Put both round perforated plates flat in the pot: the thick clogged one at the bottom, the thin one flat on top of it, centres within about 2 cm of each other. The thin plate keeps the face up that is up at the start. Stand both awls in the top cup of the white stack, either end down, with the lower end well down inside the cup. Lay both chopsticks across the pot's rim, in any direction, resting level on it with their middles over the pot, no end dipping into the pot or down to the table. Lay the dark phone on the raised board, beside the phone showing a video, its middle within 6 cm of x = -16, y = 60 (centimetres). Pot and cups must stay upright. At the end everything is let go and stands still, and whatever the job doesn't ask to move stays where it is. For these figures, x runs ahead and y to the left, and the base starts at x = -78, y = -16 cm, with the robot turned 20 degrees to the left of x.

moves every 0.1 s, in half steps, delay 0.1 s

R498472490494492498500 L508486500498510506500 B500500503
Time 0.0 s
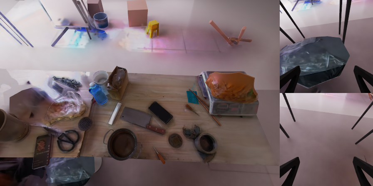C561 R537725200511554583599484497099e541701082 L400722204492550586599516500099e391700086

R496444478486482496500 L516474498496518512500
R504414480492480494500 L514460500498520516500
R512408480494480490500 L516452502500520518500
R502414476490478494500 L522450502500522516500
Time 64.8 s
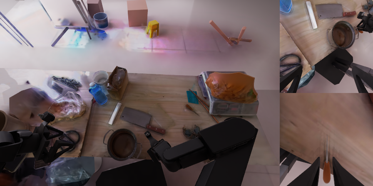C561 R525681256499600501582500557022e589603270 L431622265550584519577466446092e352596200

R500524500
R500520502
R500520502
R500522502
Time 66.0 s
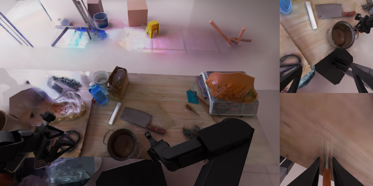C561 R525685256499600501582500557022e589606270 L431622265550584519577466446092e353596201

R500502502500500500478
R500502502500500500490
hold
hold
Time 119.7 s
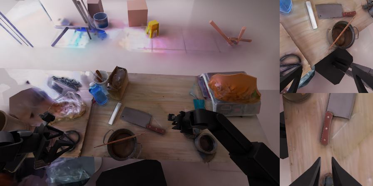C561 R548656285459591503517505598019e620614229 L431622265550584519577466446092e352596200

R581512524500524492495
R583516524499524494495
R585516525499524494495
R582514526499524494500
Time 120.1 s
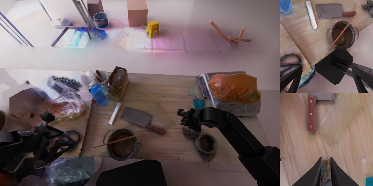C561 R561659290463592509532503595014e622609224 L431622265550584519577466446092e352596200

R583514524499524494500
R583514524499524494500
R585514523500524492500
R585512525501524494500
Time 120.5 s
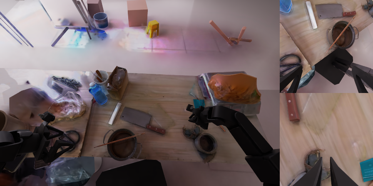C561 R575662296467593515545502589014e622606221 L431622265550584519577466446092e352596200

R583512522499524494495
R587512523499526494495
R583514522500524492500
R584516520498522489500
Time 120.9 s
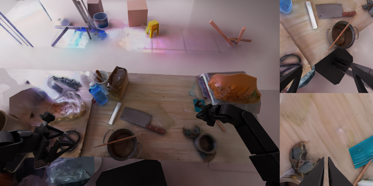C561 R588665301472594520557500582006e622605221 L431622265550584519577466446092e352596200

R576518518497514487500
R566522516496508485500
R532516514498504493500
R521512513496498491500
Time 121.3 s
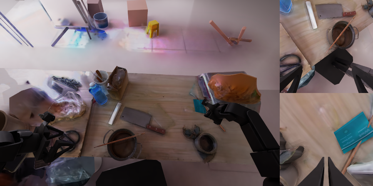C561 R602670303483597519564497577006e622607222 L431622265550584519577466446092e352596200

R526512510494492482500
R522512518497494485500
R508498518501498494500
R511492513501498494500
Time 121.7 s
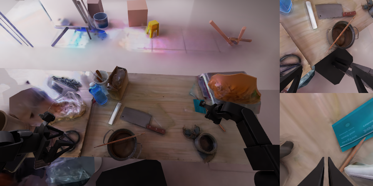C561 R607676303493599511560495580006e621611226 L431622265550584519577466446092e352596201

R513494513502496492500
R509498514500496492500
R505496514499496494500
R507494514501496494500
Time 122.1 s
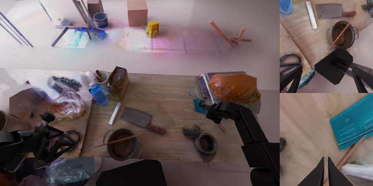C561 R609678304499600508557494582006e620613228 L431622265550584519577466446092e352596200

R511494513502496492500
R509494513502496492500
R501492513
R497488512e499490506
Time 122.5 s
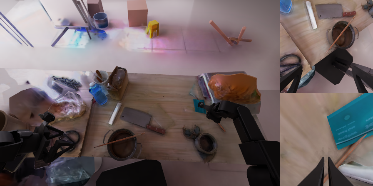C561 R611680304504600506554492584006e620615230 L431622265550584519577466446092e352596201

R498486510e500488502
R502484507
R503484505
R503484505
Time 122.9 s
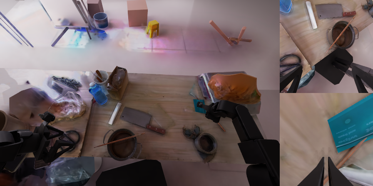C561 R610680305504600506553492584006e619615231 L431622265550584519577466446092e352596200

R503486505
R503488503
R504490501
R502494500
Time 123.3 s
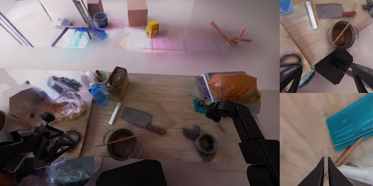C561 R611679305504600508553491584006e620614230 L431622265550584519577466446092e352596201

hold
hold
hold
R501518502
R503534505
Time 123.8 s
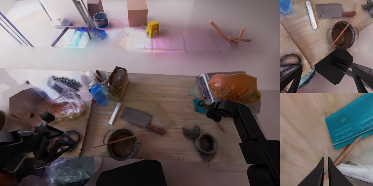C561 R611678306504600509553491584006e620614230 L431622265550584519577466446092e352596201

R503542505
R499544506
R489540512493500502500
R486530515494500501500
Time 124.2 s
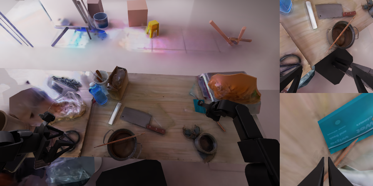C561 R612681308504599511554489584006e619616232 L431622265550584519577466446092e352596201

R484520523
R483510529
R482506531
R486508525
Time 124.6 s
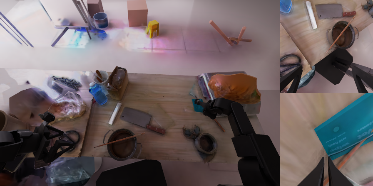C561 R609684312504600509554490584006e617619236 L431622265550584519577466446092e352596201

R489508522
R493508513
R491508512e492494517
R490508514e489494518
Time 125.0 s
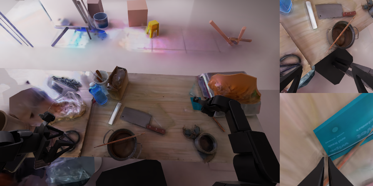C561 R608684315504600509554491584006e615621239 L431622265550584519577466446092e352596201

R492506515
R488510514
R489512510
R490510506
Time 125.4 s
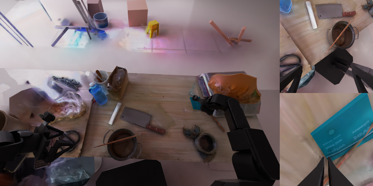C561 R607684318504600509554490583006e614620241 L431622265550584519577466446092e352596201

R496510501
R496508501
R496508501
R496508501
R496508501
R496506501
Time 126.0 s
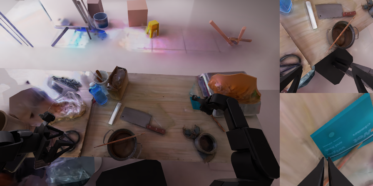C561 R607684318504600509554491584006e614620242 L431622265550584519577466446092e352596201

R498506500
R498504500
R498504500
R498504500
R489504503
R482504508
R474504514
R473504516
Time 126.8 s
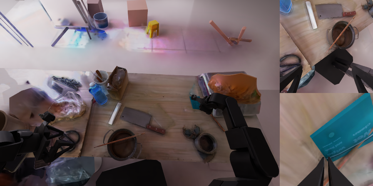C561 R606684319505600508554490583006e613621243 L431622265550584519577466446092e352596201

R476504521
R484504525
R487506528e480494532
R490506526e480490532
